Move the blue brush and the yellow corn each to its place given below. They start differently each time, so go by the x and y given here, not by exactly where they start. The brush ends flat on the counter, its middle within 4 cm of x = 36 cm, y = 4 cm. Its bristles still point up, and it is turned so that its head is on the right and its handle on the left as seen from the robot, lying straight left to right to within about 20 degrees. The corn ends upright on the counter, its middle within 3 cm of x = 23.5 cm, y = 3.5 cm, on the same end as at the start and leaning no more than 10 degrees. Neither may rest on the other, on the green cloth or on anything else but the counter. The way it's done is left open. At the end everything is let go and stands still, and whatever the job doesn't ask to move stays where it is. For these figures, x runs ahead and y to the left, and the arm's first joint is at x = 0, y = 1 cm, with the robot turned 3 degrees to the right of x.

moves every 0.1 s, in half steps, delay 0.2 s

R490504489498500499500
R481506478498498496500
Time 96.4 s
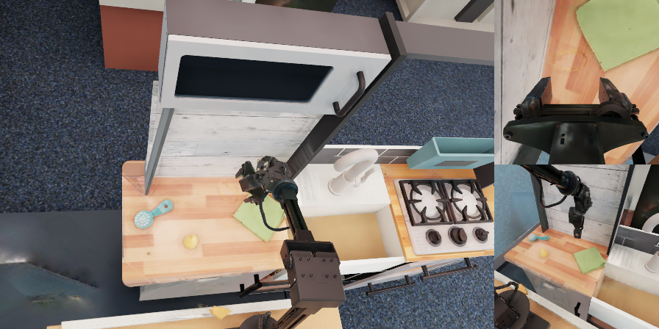C560 R553713340486598515539519410056

R454516454494494494500
R431522434492490490500
R414526419490486486500
R407530412490484486500
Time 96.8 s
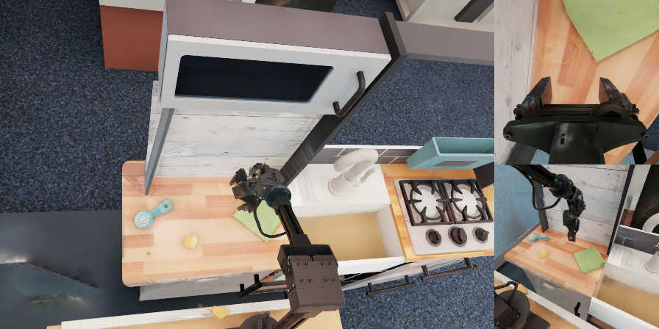C560 R548716333489599511537514408056

R413526418491484487500
R423524427493486488500
R446514451495486492500
R464508467496488495500
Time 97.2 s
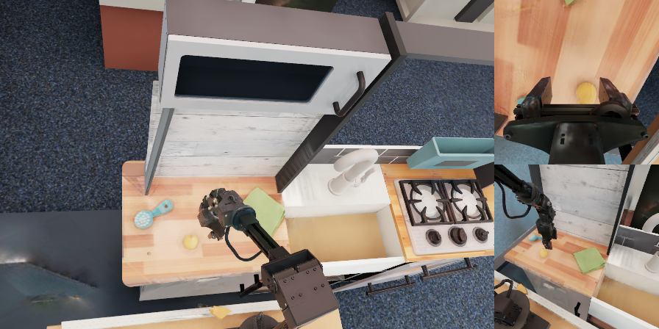C560 R533723317497600503540504408056

R485504483498494496500
R494502491499494497500
hold
hold
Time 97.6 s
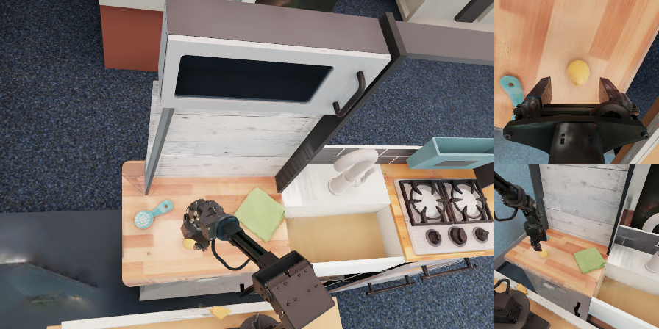C560 R526724312498600501543502410056

hold
R501516498
R502532497
R502544497
R502550497
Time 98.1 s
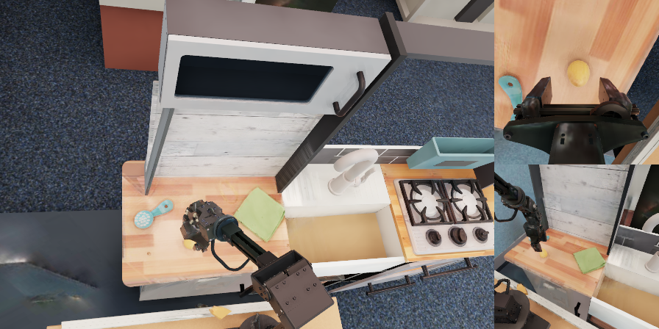C560 R526724312498600502544502410056

R500540496498496499490
R500528496498496499490
R499514497498498499460
R499506497498498499460
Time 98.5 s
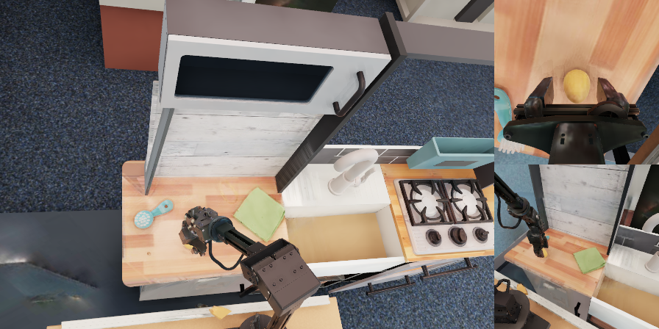C560 R526733312499600502544502410050

R499502497498498499467
R499502497500498500471
R498502499500498500471
R500500500500498500471
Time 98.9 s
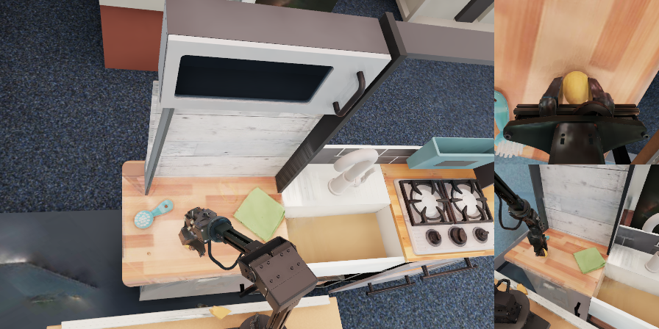C560 R526735312499600502544502410030

R500492500
R498484499
R500472500
R500462500
R498464503
R498470503
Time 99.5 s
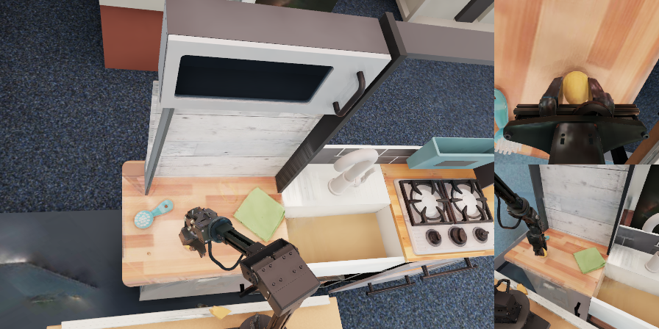C560 R527732311500600500544500410030

R500482504
R498488506
R498492503
R498492503
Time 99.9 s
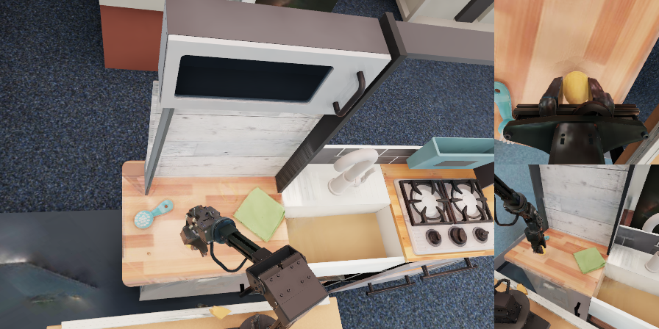C560 R527729310500600500544500410030

R500494504
R500494504
R498494503
R499496502
hold
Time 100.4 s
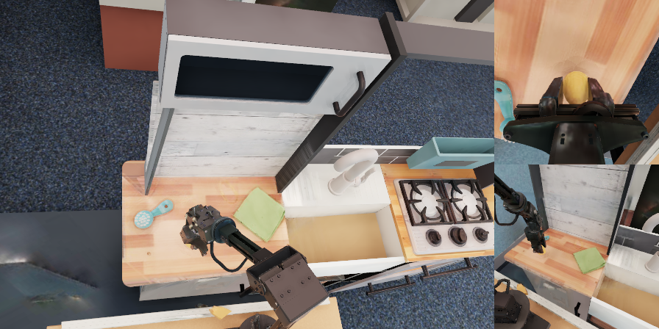C560 R527729311500600500544501410030

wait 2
R513500501
R525500502
R558502502
R590504503
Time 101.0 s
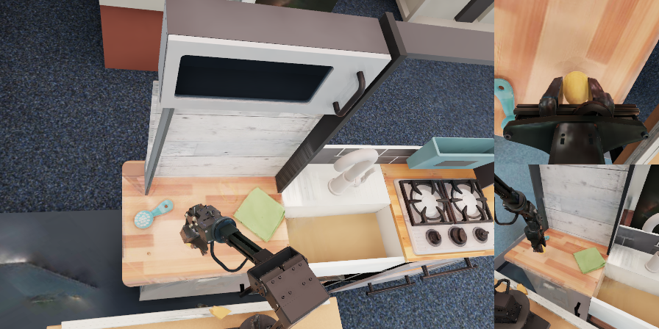C560 R527728311499600501546502411030

R597510505498508499490
R588516507500510500490
R560526503500508500490
R533536500500508500490
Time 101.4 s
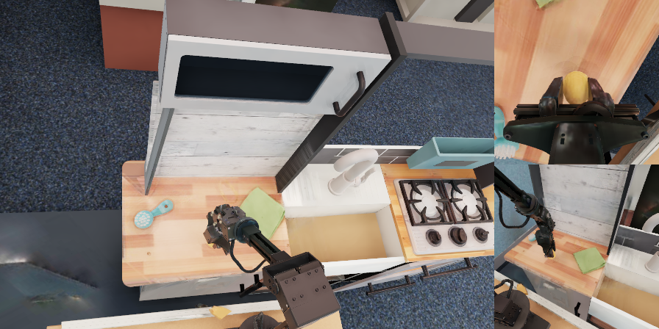C560 R539728312500600500548500412030

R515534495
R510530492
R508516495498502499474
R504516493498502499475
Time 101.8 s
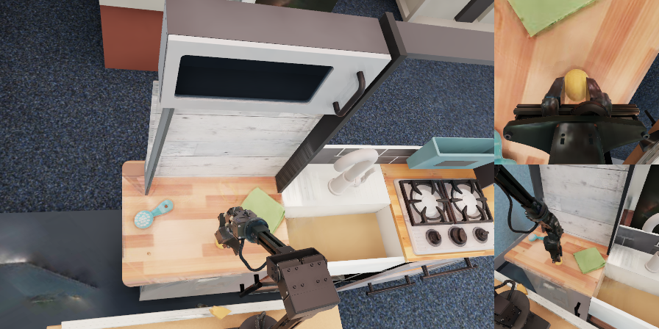C560 R546732313499600503546503411026

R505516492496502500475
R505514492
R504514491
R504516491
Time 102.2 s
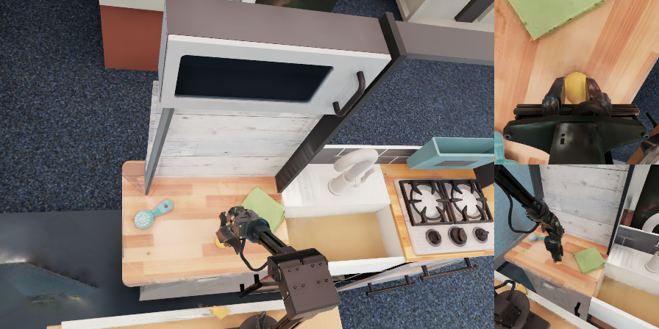C560 R547732314499600504546504411026

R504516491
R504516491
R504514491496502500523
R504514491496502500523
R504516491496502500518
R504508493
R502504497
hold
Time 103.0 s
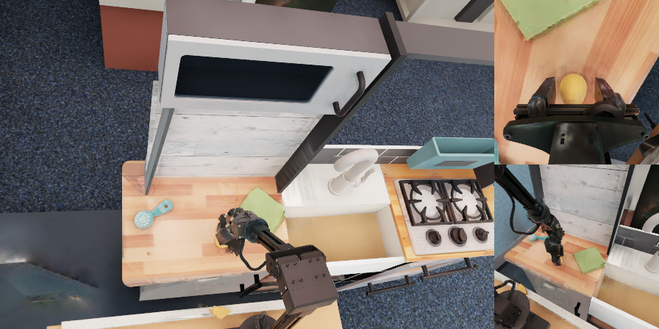C560 R547734313500600502546502411047

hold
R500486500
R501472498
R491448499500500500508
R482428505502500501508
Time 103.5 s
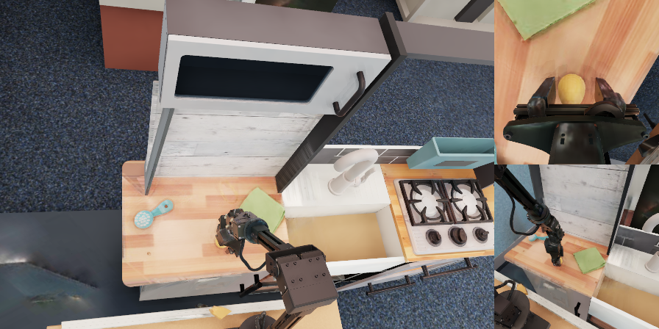C560 R547733312500600502546501411047

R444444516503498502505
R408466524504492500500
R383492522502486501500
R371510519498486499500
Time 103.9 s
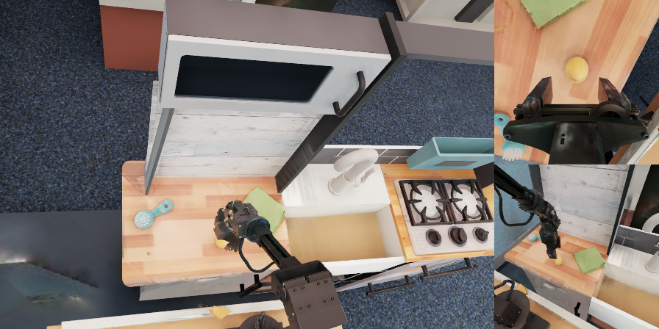C560 R542723314500600501544501410055

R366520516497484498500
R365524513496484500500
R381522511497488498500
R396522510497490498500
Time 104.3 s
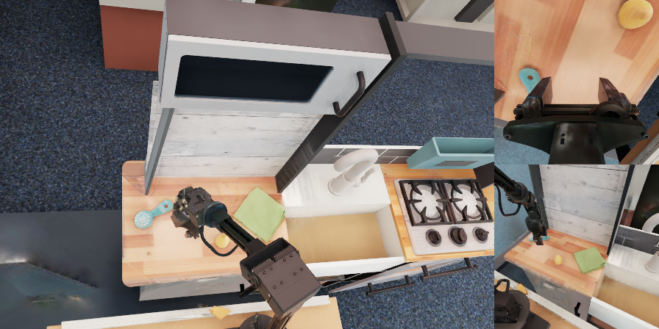C560 R518725319499600502551502414055

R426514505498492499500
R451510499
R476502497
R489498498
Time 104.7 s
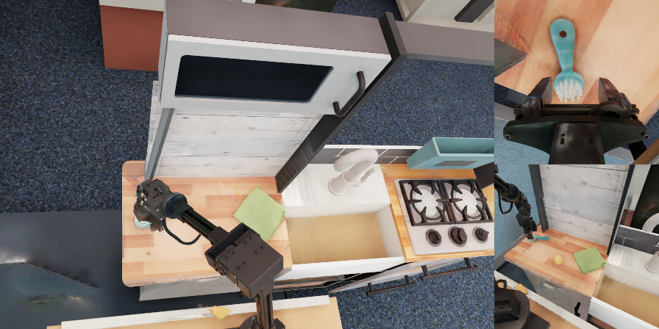C560 R501728322500600501555501417055

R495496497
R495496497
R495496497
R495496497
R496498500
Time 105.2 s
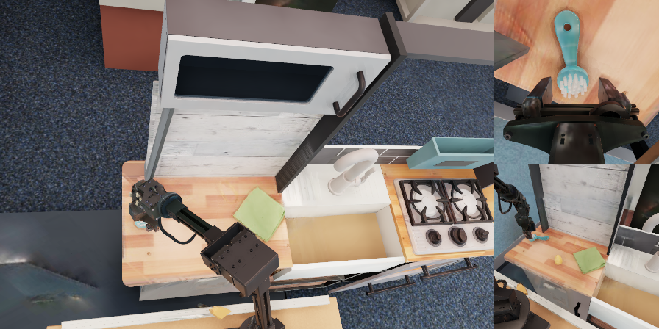C560 R499729322500600501556500417055

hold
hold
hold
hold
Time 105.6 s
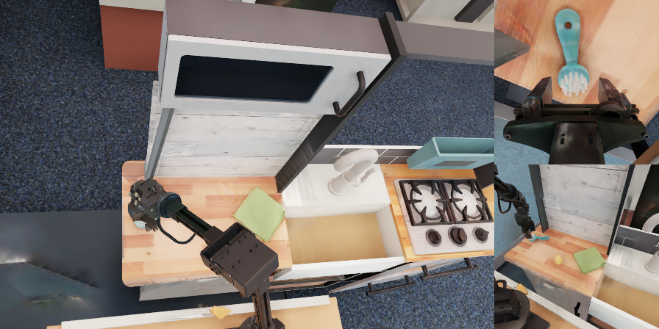C560 R498728322500600501556500417055

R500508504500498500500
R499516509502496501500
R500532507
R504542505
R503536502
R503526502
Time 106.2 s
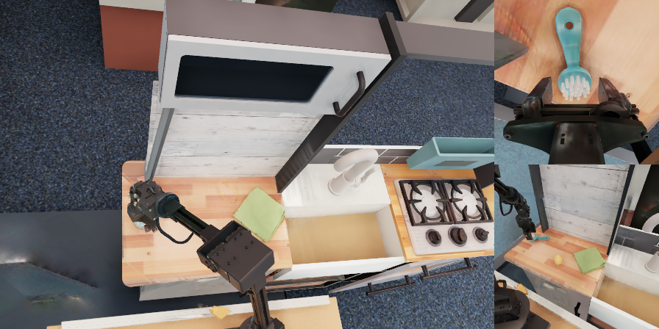C560 R498731322500600500556500417055

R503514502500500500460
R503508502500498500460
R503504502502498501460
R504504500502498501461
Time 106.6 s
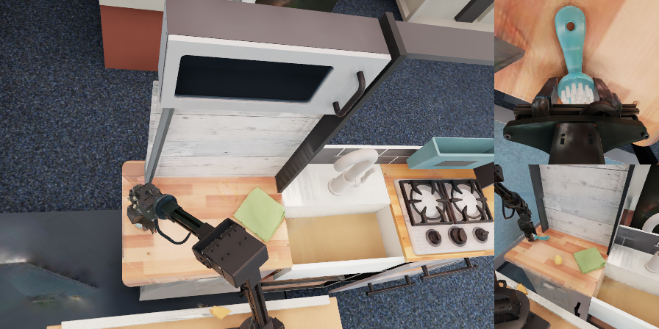C560 R498736322500600501556500417041

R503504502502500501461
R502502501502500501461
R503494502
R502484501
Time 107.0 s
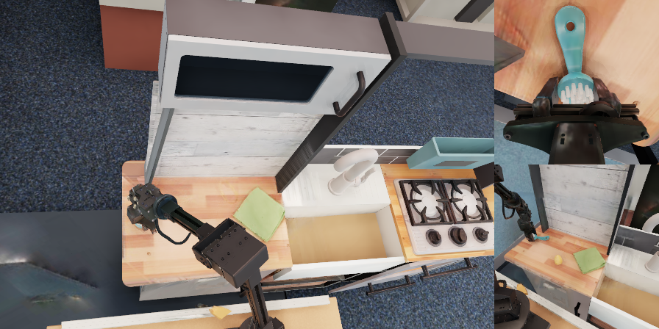C560 R498736322500600501556501417040

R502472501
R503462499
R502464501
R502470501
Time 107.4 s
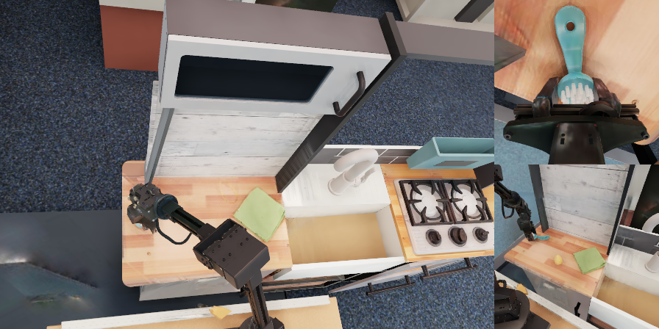C560 R498735322500600501556501417040

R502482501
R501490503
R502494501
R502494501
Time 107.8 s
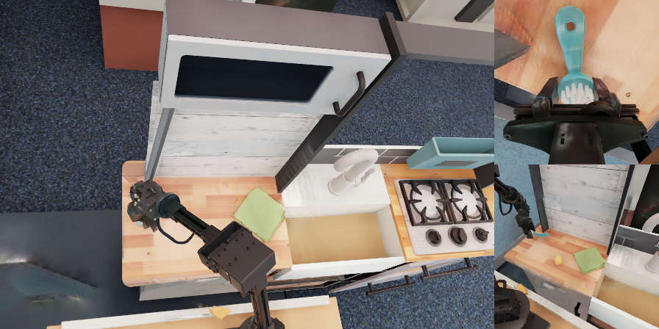C560 R498731322500600501556501417040

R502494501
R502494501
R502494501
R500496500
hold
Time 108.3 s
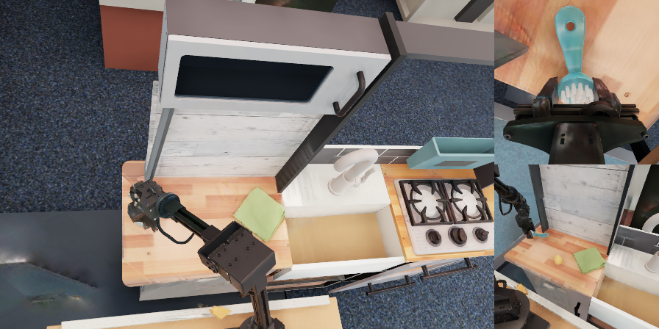C560 R498730322500600500556500417040

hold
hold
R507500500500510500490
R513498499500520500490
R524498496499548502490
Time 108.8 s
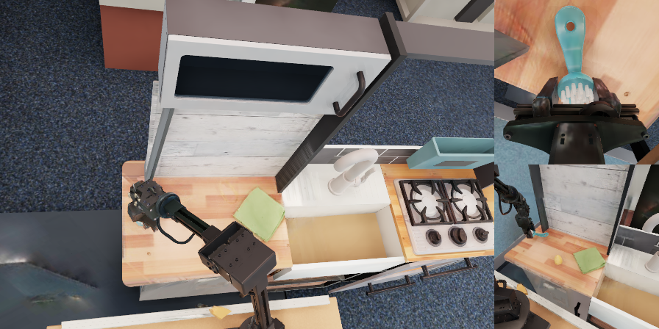C560 R498730322500600501556501417040

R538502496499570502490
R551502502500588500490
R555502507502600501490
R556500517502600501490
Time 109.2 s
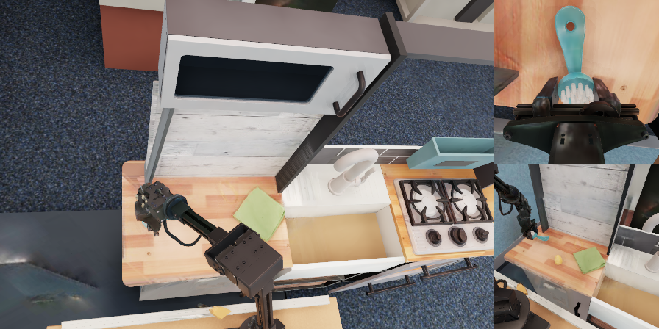C560 R504729321501600500521499402040

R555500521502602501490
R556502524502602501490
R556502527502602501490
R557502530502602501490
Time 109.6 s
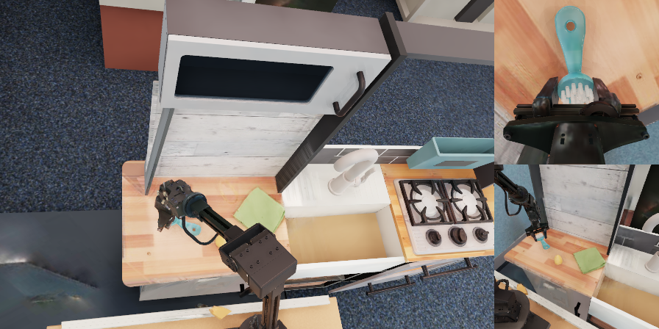C560 R513729323501600499457500410040

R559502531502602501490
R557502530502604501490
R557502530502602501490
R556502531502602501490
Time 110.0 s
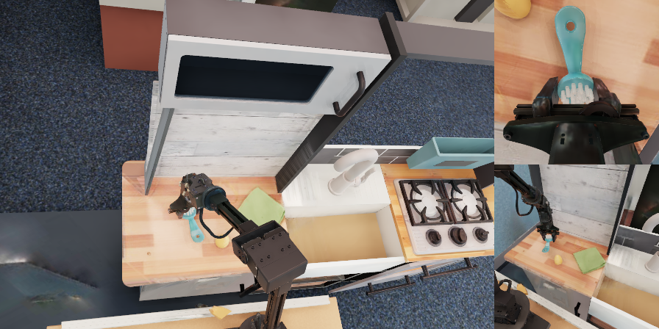C560 R526729328501600499404500473040

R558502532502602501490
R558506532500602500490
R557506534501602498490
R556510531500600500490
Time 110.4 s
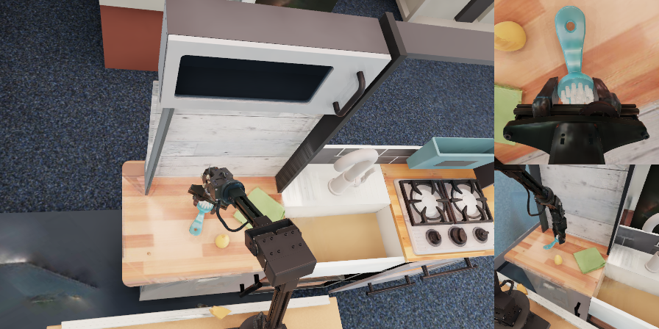C560 R535729331500600499407500538040

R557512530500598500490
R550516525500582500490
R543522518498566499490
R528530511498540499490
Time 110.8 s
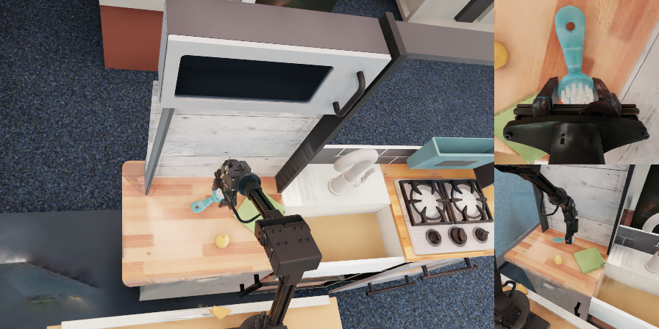C560 R544730337499600501464499593040

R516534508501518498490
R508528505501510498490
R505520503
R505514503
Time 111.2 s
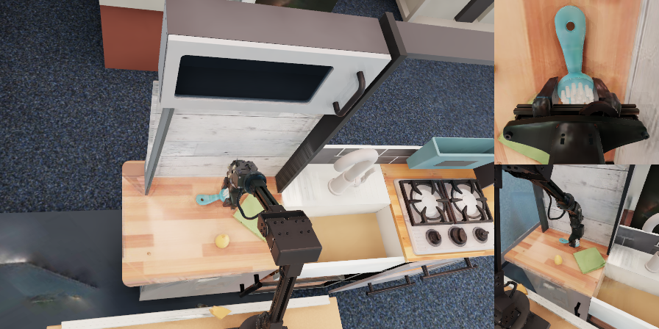C560 R548734339499600499489500599040

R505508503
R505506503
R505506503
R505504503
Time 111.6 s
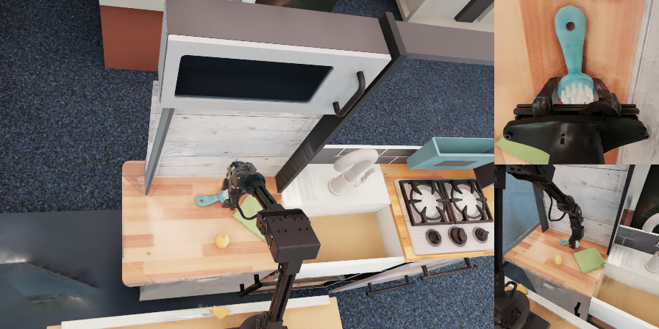C560 R548736339499600499489501599040

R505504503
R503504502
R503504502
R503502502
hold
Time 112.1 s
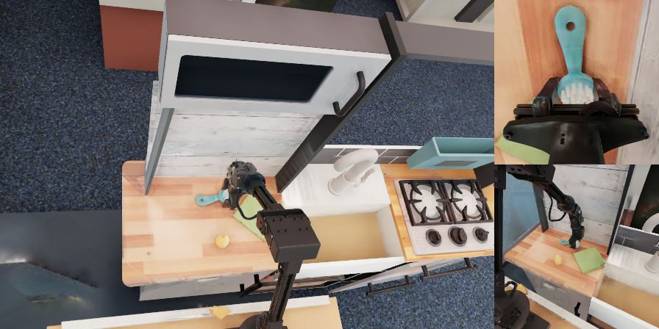C560 R549736339499600500490500599040

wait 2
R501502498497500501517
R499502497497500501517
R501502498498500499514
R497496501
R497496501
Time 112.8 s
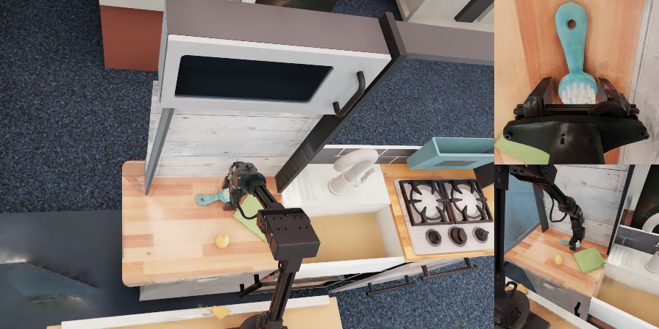C560 R549737339500600499491501600054

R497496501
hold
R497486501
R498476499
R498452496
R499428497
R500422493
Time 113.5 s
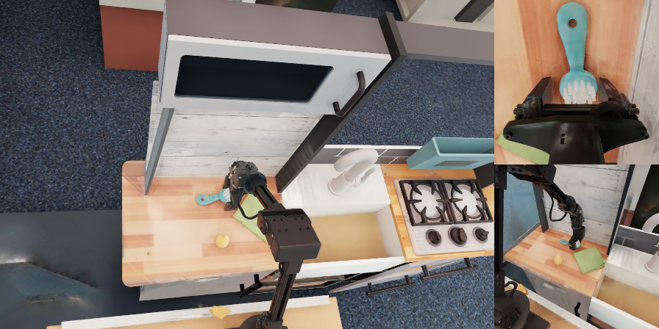C560 R550736339500600499490501600055

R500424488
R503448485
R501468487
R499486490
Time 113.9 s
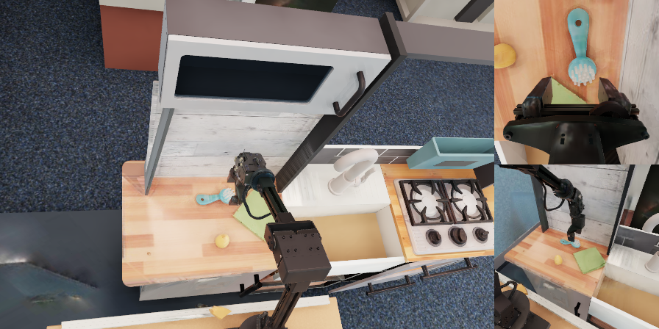C560 R549720338499600500490500600055

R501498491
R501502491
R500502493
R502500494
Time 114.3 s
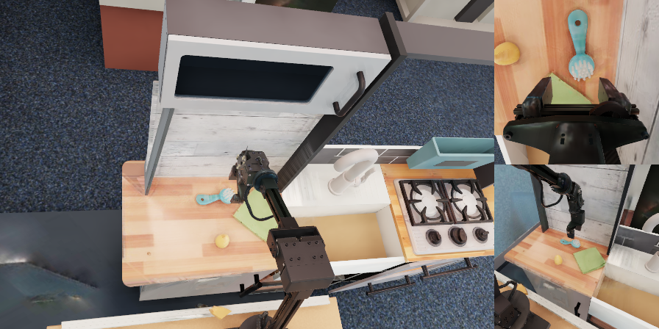C560 R549717337499600501490499600055

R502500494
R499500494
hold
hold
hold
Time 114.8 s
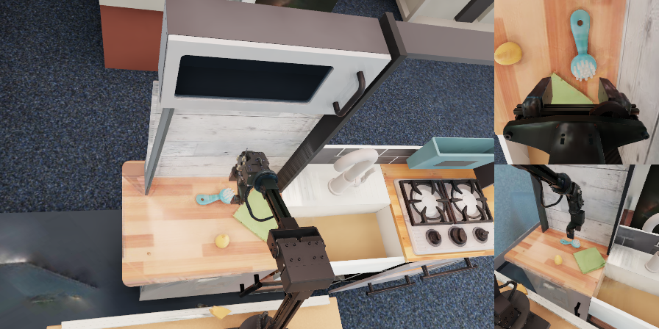C560 R550717337499600501490499600055

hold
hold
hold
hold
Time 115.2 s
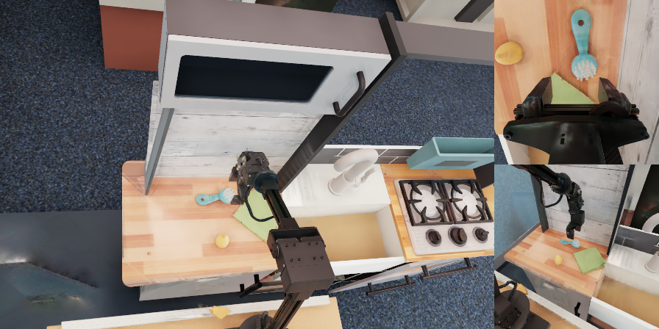C560 R550717336499600500490500600055

hold
hold
hold
hold
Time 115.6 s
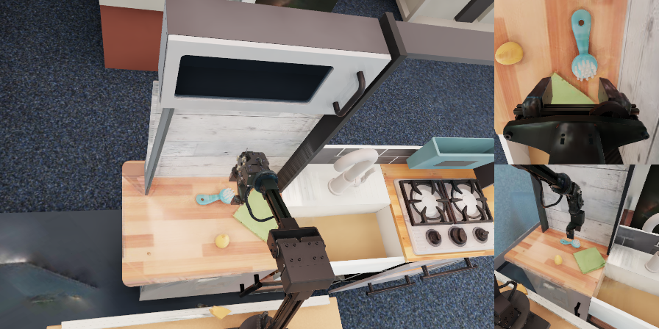C560 R550717336499600500490500600055

hold
hold
hold
hold
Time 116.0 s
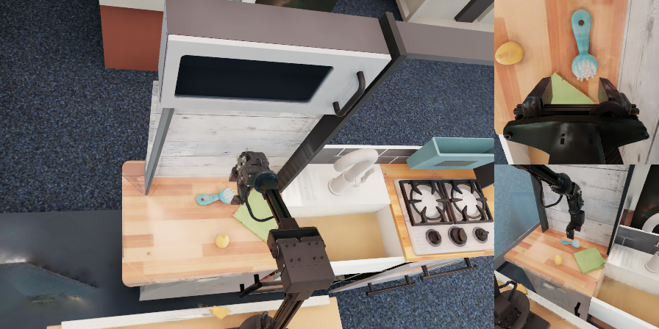C560 R550717336500600500490500600055

done
